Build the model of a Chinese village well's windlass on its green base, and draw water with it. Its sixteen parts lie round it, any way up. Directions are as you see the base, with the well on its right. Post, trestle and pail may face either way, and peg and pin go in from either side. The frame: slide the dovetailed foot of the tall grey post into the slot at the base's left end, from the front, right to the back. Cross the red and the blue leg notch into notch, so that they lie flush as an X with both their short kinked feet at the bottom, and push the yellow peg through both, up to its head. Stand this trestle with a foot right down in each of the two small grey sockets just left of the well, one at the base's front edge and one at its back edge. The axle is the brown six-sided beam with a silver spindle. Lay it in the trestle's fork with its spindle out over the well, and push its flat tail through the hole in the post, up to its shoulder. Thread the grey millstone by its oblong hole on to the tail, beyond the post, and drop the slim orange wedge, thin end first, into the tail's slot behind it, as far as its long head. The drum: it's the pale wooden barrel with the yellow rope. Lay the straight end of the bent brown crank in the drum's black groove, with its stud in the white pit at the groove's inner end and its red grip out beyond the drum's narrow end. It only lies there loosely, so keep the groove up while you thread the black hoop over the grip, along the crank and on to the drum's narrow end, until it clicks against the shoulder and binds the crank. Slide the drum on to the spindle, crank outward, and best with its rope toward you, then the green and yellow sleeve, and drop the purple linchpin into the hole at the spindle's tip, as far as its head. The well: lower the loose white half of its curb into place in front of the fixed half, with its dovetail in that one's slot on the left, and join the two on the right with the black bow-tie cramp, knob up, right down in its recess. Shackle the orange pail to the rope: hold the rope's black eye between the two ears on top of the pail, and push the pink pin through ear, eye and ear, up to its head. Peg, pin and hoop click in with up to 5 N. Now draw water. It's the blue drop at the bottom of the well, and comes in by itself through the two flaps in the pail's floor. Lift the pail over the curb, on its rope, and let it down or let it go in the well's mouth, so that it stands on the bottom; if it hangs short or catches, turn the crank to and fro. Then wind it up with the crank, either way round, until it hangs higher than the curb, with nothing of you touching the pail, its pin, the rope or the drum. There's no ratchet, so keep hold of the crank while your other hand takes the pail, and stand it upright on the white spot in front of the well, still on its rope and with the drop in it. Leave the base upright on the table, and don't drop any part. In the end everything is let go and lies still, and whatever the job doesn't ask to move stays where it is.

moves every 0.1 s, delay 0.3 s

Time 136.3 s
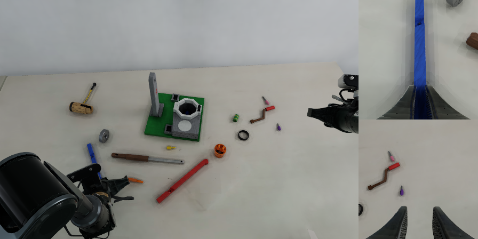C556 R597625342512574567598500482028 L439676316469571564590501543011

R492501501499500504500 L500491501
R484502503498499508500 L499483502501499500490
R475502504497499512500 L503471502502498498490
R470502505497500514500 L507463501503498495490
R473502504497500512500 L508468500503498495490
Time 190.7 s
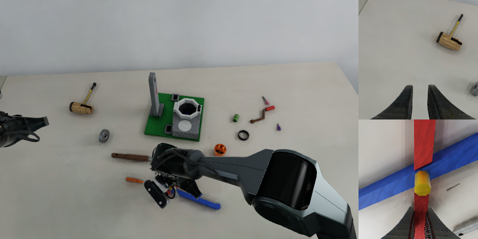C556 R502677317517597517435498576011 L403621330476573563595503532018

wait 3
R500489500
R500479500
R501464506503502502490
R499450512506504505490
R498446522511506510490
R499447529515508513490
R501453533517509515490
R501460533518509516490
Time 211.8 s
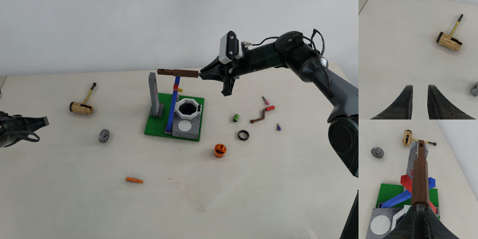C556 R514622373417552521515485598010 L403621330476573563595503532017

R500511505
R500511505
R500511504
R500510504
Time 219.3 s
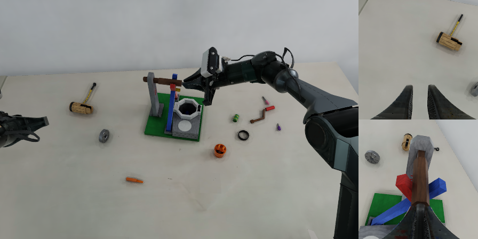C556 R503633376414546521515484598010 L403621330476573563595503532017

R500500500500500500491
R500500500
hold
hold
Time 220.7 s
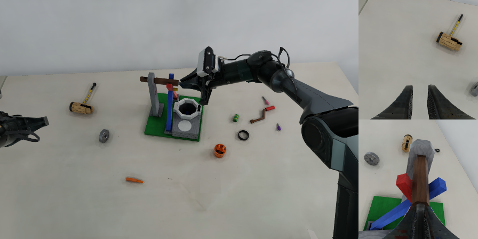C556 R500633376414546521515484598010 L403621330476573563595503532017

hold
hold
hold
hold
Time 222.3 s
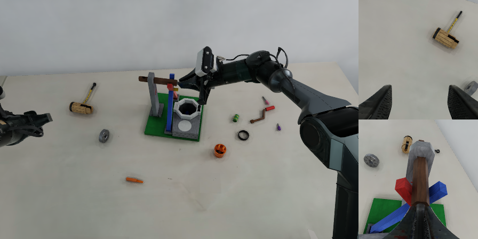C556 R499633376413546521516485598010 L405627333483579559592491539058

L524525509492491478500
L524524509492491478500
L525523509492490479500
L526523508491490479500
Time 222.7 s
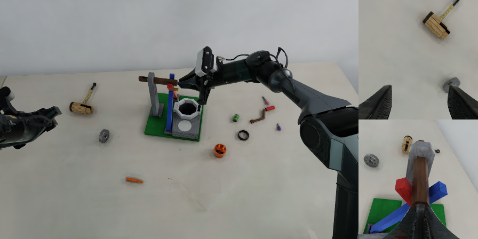C556 R499633376413546521516485598010 L410634337495584554584475548058

L527522508491490479500
L527522508491490479500
L527521508491490479500
L527521508491490479500
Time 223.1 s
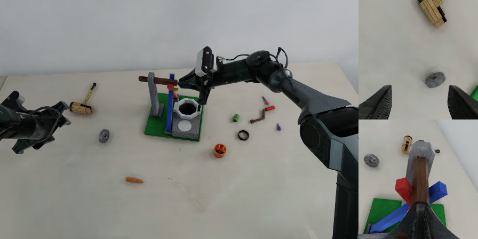C556 R499633376413546521516485598010 L417642341510588547568459561058

L527522509490490479500
L528523510490490479500
L526523509492491482500
L522522507493493485500
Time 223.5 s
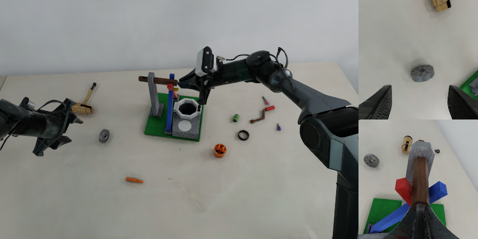C556 R499633376413546521516485598010 L423648344522588543551452571058

L518519506495495489500
L514514504496497492500
L511511502498499495500
L508510501499500497500
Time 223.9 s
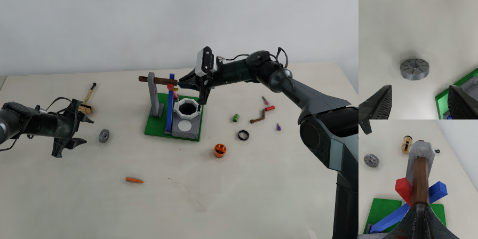C556 R499633376413546521516485598010 L429656348534586539533450580058

L507510501
L507511500499501498500
L507511499
L508512498498501498500
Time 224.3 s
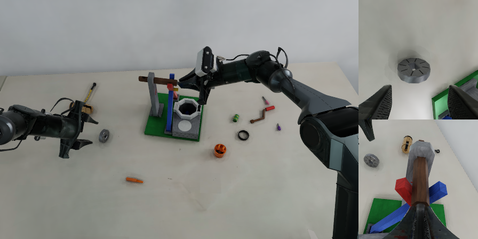C556 R499633376413546521516485598010 L431659349537584539528450582058

L507510498
L506507497
L506505496
L506504496
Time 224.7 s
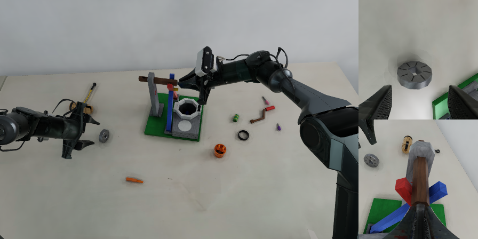C556 R499633376413546521516485598010 L431662350538584539526450582058

L506504496
L505504496
L504503496
L503503496
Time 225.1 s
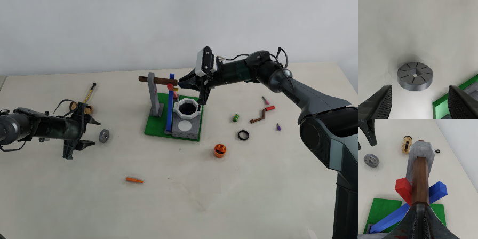C556 R499633376413546521516485598010 L432662350538584539526450582058

L502502497
hold
hold
hold
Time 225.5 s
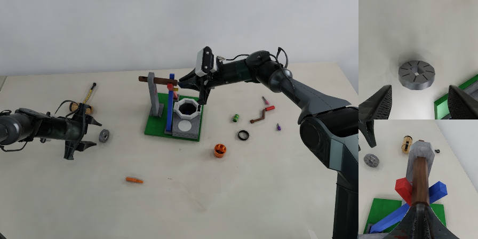C556 R499633376413546521516485598010 L433663350539584538527450582058

hold
L502507503
L504513505500502500500
L504511504
L504510506
L504507508
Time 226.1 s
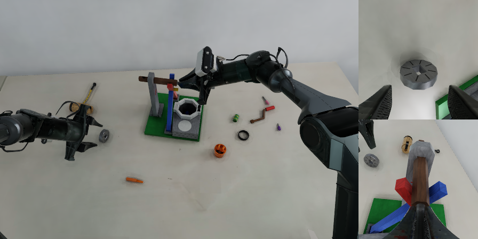C556 R499633376413546521516485598010 L433665349539584537527451583058

L504507509
L502503508
L502502509
L502502508
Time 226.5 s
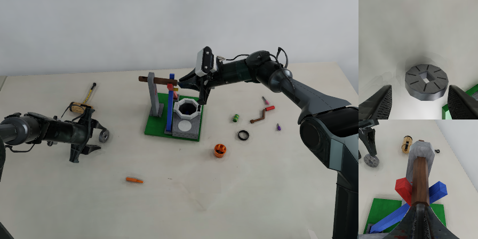C556 R499633376413546521516485598010 L435670350540585536528452583058

L503504508
L503505508
L502503508
L501500507
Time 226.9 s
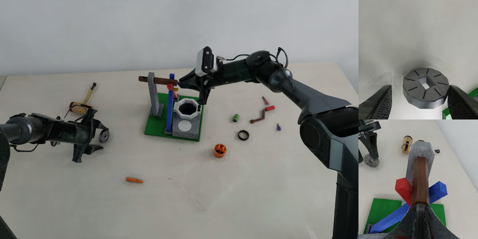C556 R499633376413546521516485598010 L436671351540584536528451583058

L500498506
L499498505
L499498505
L499498505
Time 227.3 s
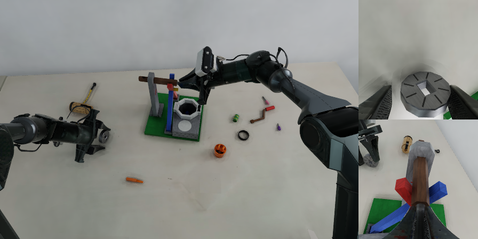C556 R499633376413546521516485598010 L437673352540584536528451583058

L499498504
L500498503
L500498502
hold
hold
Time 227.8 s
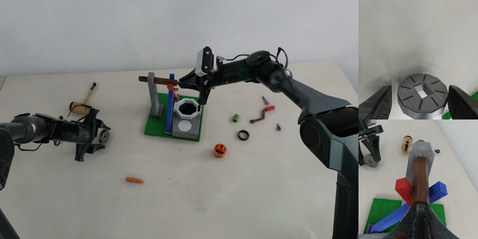C556 R499633376413546521516485598010 L436673352539584537528451582058

hold
hold
L500500499500501500476
L500500499500501500476
L500500500500501500488
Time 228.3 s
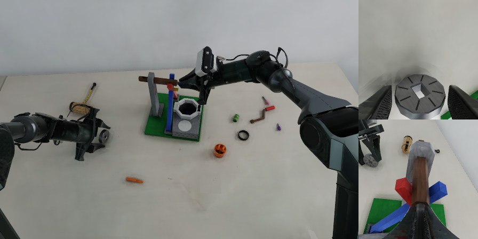C556 R499633376413546521516485598010 L436673353539584537528451582058

L500500500500501500489
L500500499500501500489
L500500499500501500489
hold
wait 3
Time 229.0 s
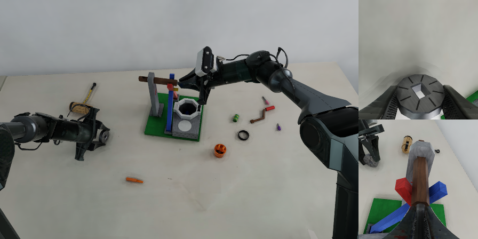C556 R499633376413546521516485598010 L436673353539584537529450582046

L500491500
L500482501
L503470506
L506459511501499499490
L510452520
L515449524501498499490
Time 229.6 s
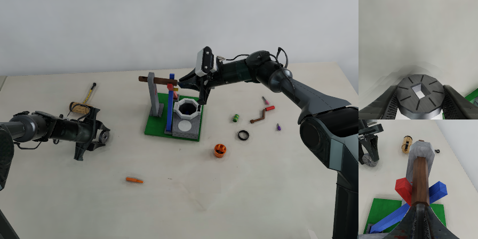C556 R499633376413546521516485598010 L437670353540585535531451582046

L521449530500496499490
L524450533499495500490
L528452536500493500490
L530456536499492500490
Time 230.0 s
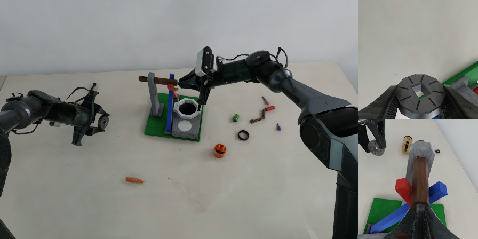C556 R499633376413546521516485598010 L440655361540584536530450582046

L534462534499490500490
L537464531499489500490
L533475523500490500490
L527485515500491500490
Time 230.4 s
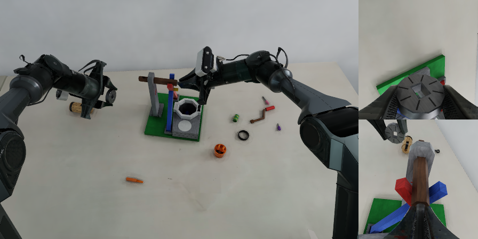C556 R499633376413546521516485598010 L448641373537584539526450583046

L520493509500493499490
L516496507501495499490
L513496506501496499490
L511496505502497499490
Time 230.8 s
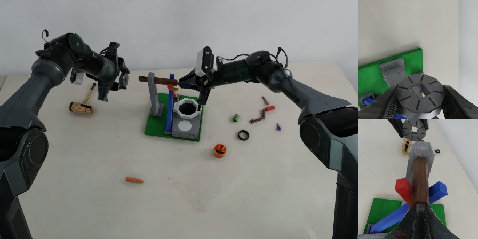C556 R499633376413546521516485598010 L458634380533585542519451585046

L510497504502497499490
L510498503502498499490
L511499503502498499490
L510499503502498499490
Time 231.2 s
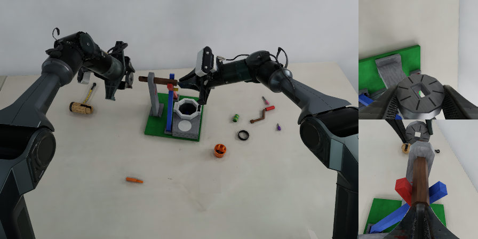C556 R499633376413546521516485598010 L462634381531585541517452586046

L507498503502498499490
L504498504502498499490
L502498504502498499490
L502498504503498499490
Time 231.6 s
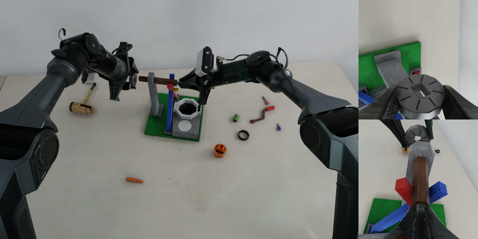C556 R499633376413546521516485598010 L464634381531586541516452586046

L502497504503498499490
L502497503
L502497502
L501498501
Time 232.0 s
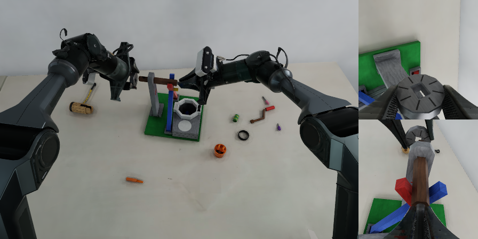C556 R499633376413546521516485598010 L464635381531585542516452586046

L501498500
hold
L500498499
L500497500
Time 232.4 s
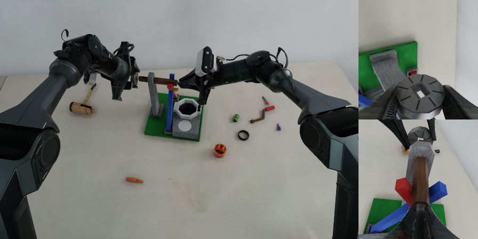C556 R499633376413546521516485598010 L465635382531585544514450586046

L500498500
hold
hold
hold
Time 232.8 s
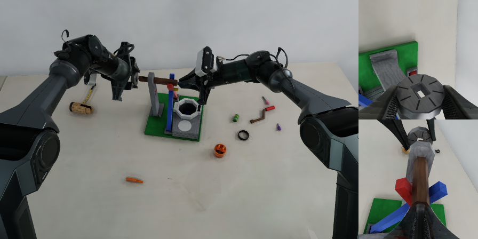C556 R499633376413546521516485598010 L465635382531584544514450586046

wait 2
L501498500
L503498500
L502498500
L502498500
L501498500
L500497500
L500498500
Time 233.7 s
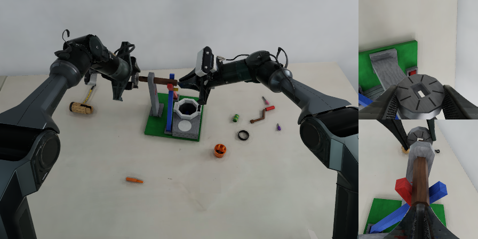C556 R499633376413546521516485598010 L465634382531585544514450586046

L501498500
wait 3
L500498501
L499497502
L499498501
hold
L498503500
L498503500
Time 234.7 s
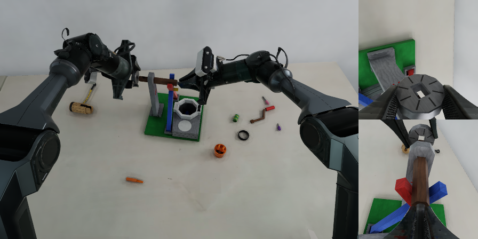C556 R499633376413546521516485598010 L466633382531584545514449585046

L498503500
L498503500
L499503500
L500503500
L500503500
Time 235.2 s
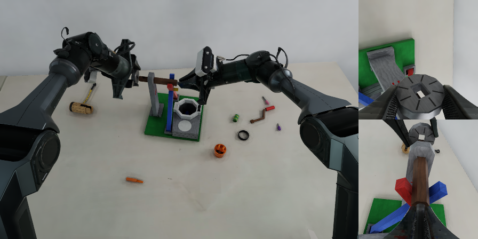C556 R499633376413546521516485598010 L466633382531584544515450585046

L499502500
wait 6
L502501499
L504503499
L505503499
L505502499
L507502499
L508502499
L509502499
L509501499
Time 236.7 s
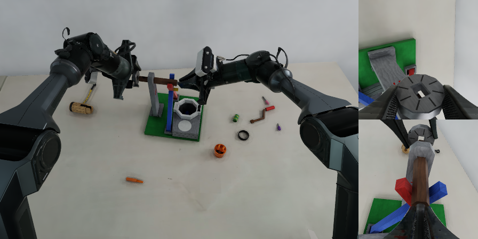C556 R499633376413546521516485598010 L466633382531584544514450586046

L509500500
L510500499
L512500499
L511500499
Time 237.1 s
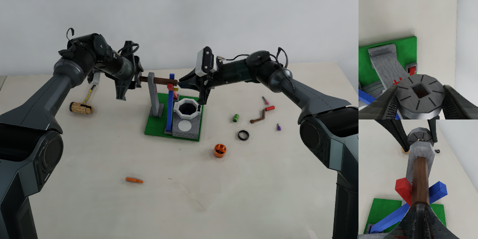C556 R499633376413546521516485598010 L468633382530585544514451586046

L511500499
L511499499
L510499499
L511499499
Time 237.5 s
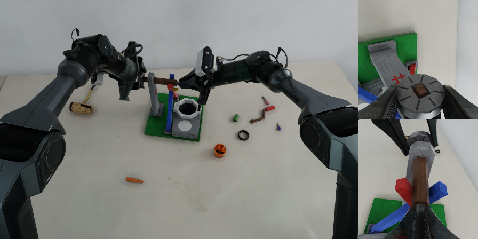C556 R499633376413546520515486598010 L470634381530585544514451586046

L512499499
L511499500
L508499500
L505499500
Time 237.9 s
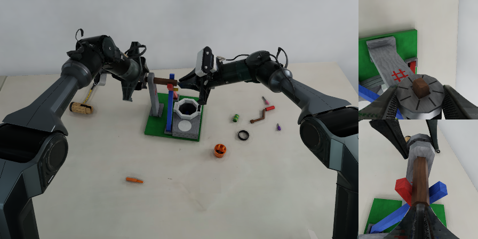C556 R499633376413546520515486598010 L472634381530585544514451586046

L503499500
L503499501
L503499501
L502499500
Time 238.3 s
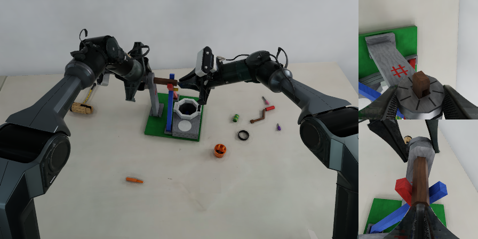C556 R499633376413546521515485598010 L474634381530585544514451586046

L502499500
hold
L501500500500500499514
L501500500500500499509
L501500500500500499505
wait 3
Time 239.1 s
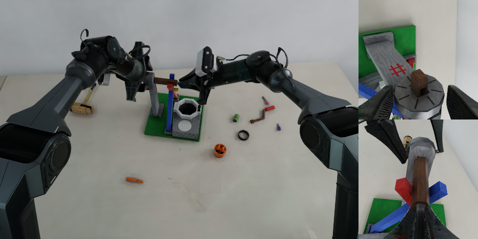C556 R499633377413546521516485598010 L475634381530584544514450585056

L494493495499499501500
L488485491
L486475486
L484468483
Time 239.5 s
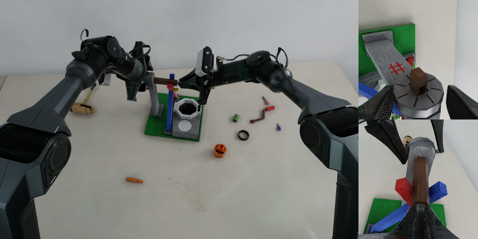C556 R499633377413546521516485598010 L475633381531584544514450585055

L480482474494500502500
L478499466490501502500
L479510465488501502500
L482520466488501502465
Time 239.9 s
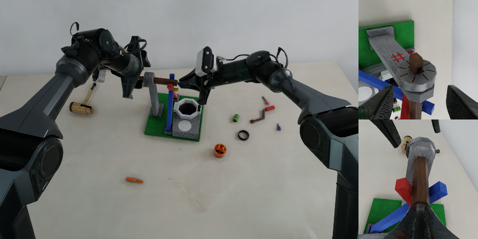C556 R499633377413546521516485598010 L473624376532584544514450585055

L484525467488502501465
L486527467489502501480
L486528467490501500500
L487528466490501500500
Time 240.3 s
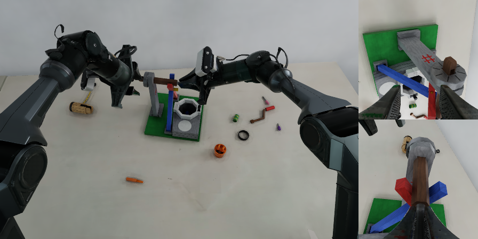C556 R499633377413546521516485598010 L468628366531589534515460591032

L488527468491500500500
L488525468492500500500
L488525468492500500500
L488524467492500499500
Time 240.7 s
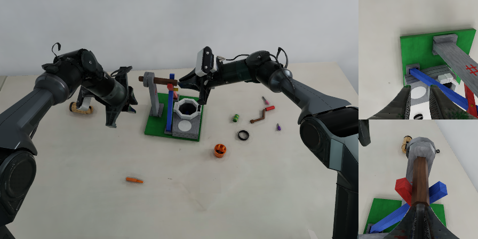C556 R499633377413546521516485598010 L465639353531593521516474595021

L489524466492500499500
L489524466492500499500
L490524466493500499500
L490524466493499499500
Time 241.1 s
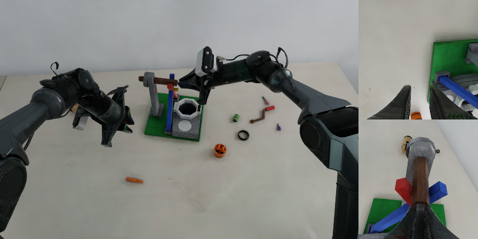C556 R499633377413546521516485598010 L462647343532594513515482597021

L491525465493499499500
L493522469493499499500
L494521473494500500500
L495519478496500500500
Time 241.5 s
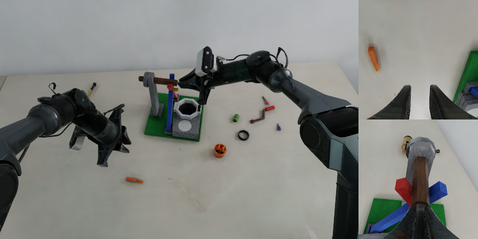C556 R499633377413546521516485598010 L460655331533594504514490599021

L495516481497500500500
L496514484497499499500
L497508490
L498508492
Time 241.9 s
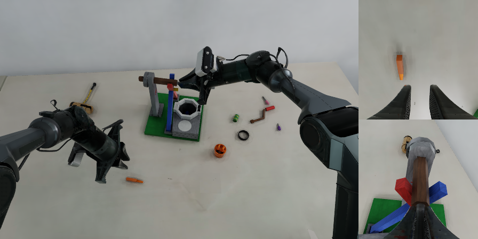C556 R499633377413546521516485598010 L459662323534594499514496599021

L498509493
L498510493498500500500
L498510493
L499511492
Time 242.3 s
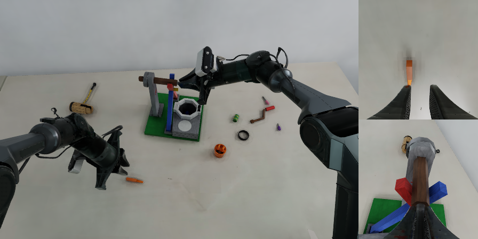C556 R499633377413546521516485598010 L459665320534594498513497599021

L499512491497501501500
L499511492497501501500
L499508493
L499506494
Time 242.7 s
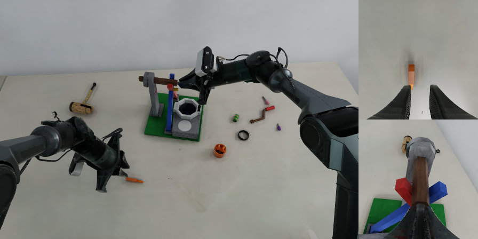C556 R499633377413546521516485598010 L459667319534594499512497599021

L500505494
L500505494
L500505494
L500504495
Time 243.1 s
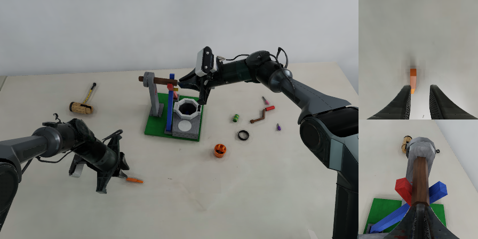C556 R499633377413546521516485598010 L458668319534594498512497599021

L500502496
L500500498
hold
hold
